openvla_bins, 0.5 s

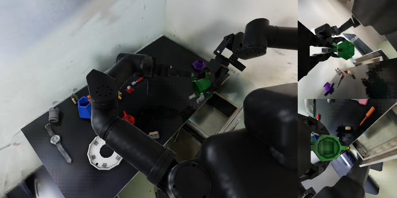R 255 -49 786, -45 78 44, 22 58 -79, 84. L 187 -117 772, 99 14 6, -4 -15 99, 14. Camera 767, 1 -56 -83

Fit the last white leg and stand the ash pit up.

128 128 128 128 128 128 115 129 131 128 129 128 128 0
